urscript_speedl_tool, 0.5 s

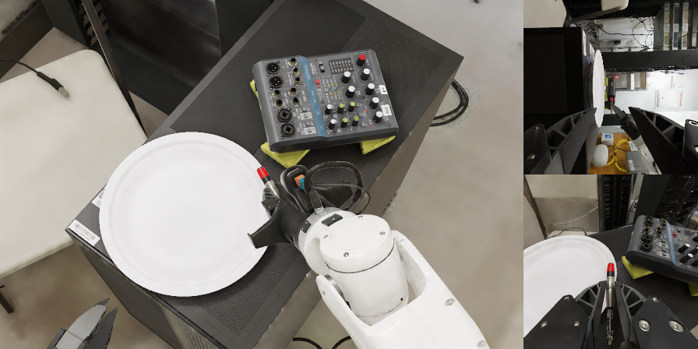R 21 846 372, -37 65 67, 87 -2 50, 12. L -201 844 199, 49 1 87, 0 -100 1, 50. Camera 902, 0 90 43, 100 0 0

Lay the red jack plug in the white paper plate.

speedl(in_tool([0.031, -0.110, 0.052, 0.22, 0.01, -0.21]), a=5) # right
rq_move(255) # right
speedl(in_tool([0.000, 0.000, 0.000, 0.00, 0.00, 0.00]), a=5) # left
rq_move(95) # left
